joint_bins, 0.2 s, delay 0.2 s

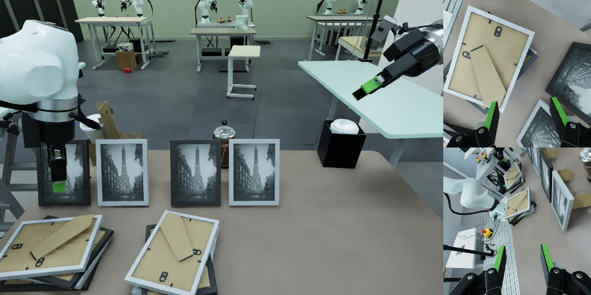R joints -11 5 -2 -99 54 73 -68, 504 -286 351, -23 84 -49, 76 -15 -63, 51. L joints -14 -20 9 -137 17 107 -131, 403 436 169, -13 22 -97, 85 52 1, 72. Camera -68 47 565, 84 0 -54, 0 -100 0

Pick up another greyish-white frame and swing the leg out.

128 128 128 128 128 128 128 147 134 110 133 109 119 136 124 205
